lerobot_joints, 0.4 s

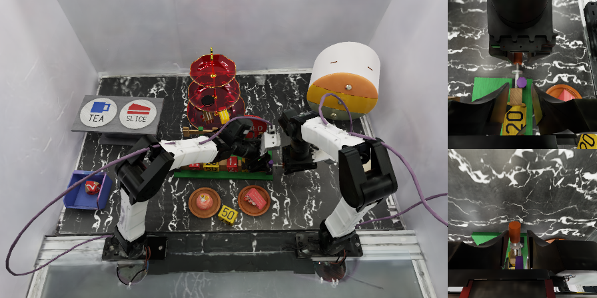R joints 20 96 62 -62 8 111, 258 -205 47, -3 -16 -99, -100 2 2, 34. L joints -48 113 73 2 37 23, 259 -131 77, -4 -86 -51, -100 3 4, 40. Camera -189 3 940, 51 1 -86, -1 -100 -2
{"right_j1.pos": 20.3, "right_j2.pos": 95.6, "right_j3.pos": 62.5, "right_j4.pos": -61.5, "right_j5.pos": 8.0, "right_j6.pos": 110.8, "right_grip.pos": 36, "left_j1.pos": -48.3, "left_j2.pos": 113.5, "left_j3.pos": 72.8, "left_j4.pos": 1.7, "left_j5.pos": 36.9, "left_j6.pos": 22.8, "left_grip.pos": 42}

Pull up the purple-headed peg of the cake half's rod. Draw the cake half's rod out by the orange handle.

{"right_j1.pos": 20.4, "right_j2.pos": 96.6, "right_j3.pos": 63.5, "right_j4.pos": -61.3, "right_j5.pos": 8.9, "right_j6.pos": 112.5, "right_grip.pos": 36, "left_j1.pos": -47.0, "left_j2.pos": 107.6, "left_j3.pos": 74.4, "left_j4.pos": -4.5, "left_j5.pos": 38.5, "left_j6.pos": 23.8, "left_grip.pos": 42}
